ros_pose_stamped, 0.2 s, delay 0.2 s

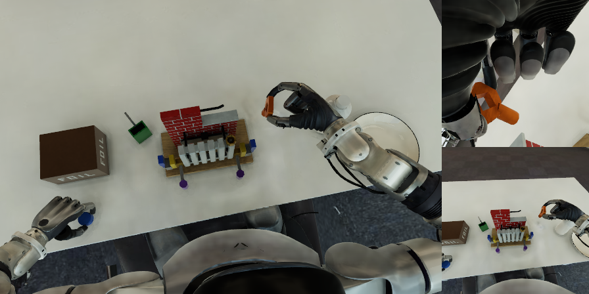R 292 -85 229, 12 91 -40, -99 13 0, 35, tips -8 -67 138, -8 -116 137, 3 -76 82, 19 -75 79, 34 -83 75. L 133 332 29, -11 -18 -98, 91 -41 -2, 28, tips -11 76 132, -12 117 132, 1 81 78, 15 83 79, 31 83 74. Camera 83 26 718, 28 -2 -96, -8 -100 0
right_pose: {position: {x: 0.2917, y: -0.0847, z: 0.2291}, orientation: {x: -0.552, y: 0.628, z: 0.361, w: 0.414}}
right_gripper: {position: 0.0351}
right_thumb: {thumb_x: -0.0075, thumb_y: -0.0673, thumb_z: 0.1378}
right_index: {index_x: -0.0080, index_y: -0.1157, index_z: 0.1374}
right_middle: {middle_x: 0.0032, middle_y: -0.0755, middle_z: 0.0821}
right_ring: {ring_x: 0.0192, ring_y: -0.0753, ring_z: 0.0790}
right_little: {little_x: 0.0341, little_y: -0.0828, little_z: 0.0747}
left_pose: {position: {x: 0.1326, y: 0.3315, z: 0.0287}, orientation: {x: 0.833, y: 0.543, z: -0.095, w: 0.049}}
left_gripper: {position: 0.0276}
left_thumb: {thumb_x: -0.0109, thumb_y: 0.0762, thumb_z: 0.1325}
left_index: {index_x: -0.0120, index_y: 0.1170, index_z: 0.1316}
left_middle: {middle_x: 0.0013, middle_y: 0.0815, middle_z: 0.0778}
left_ring: {ring_x: 0.0150, ring_y: 0.0829, ring_z: 0.0791}
left_little: {little_x: 0.0310, little_y: 0.0825, little_z: 0.0739}

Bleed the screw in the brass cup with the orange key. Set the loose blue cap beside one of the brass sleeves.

right_pose: {position: {x: 0.2769, y: -0.0451, z: 0.2162}, orientation: {x: -0.589, y: 0.603, z: 0.395, w: 0.364}}
right_gripper: {position: 0.0211}
right_thumb: {thumb_x: -0.0076, thumb_y: -0.0672, thumb_z: 0.1379}
left_pose: {position: {x: 0.1325, y: 0.3312, z: 0.0286}, orientation: {x: 0.833, y: 0.542, z: -0.095, w: 0.049}}
left_gripper: {position: 0.0177}
left_thumb: {thumb_x: -0.0111, thumb_y: 0.0757, thumb_z: 0.1327}
